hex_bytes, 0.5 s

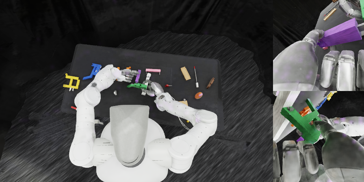R 36 1207 410, -84 49 23, -26 0 -96, 18, tips -42 -82 196, -41 -107 197, -24 -78 98, -3 -82 92, 18 -87 80. L 3 1194 501, 100 3 -9, -3 100 -2, 30, tips -45 74 197, -45 114 198, -25 75 101, -5 78 96, 15 80 86. Camera 1288, -1 96 30, 100 1 0

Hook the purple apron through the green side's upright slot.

800800800800800800FFF8008008008008008008008008008008008008008008008187FC803800800800FFF800800800800800800800800800800800800800800800
